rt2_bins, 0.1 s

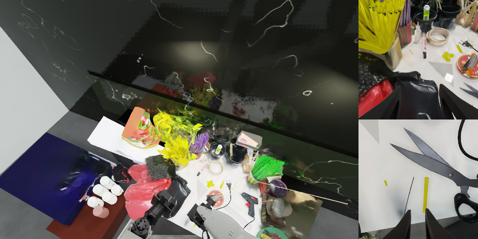R 253 -31 57, 3 3 -100, -65 -75 -4, 17. L 342 90 183, 70 -56 -44, -63 -78 -1, 43. Base. Camera 160 60 1063, 57 0 -82, 1 -100 0

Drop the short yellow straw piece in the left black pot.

0 128 123 127 126 129 127 209 128 128 128 128 128 128 129 128 128 128
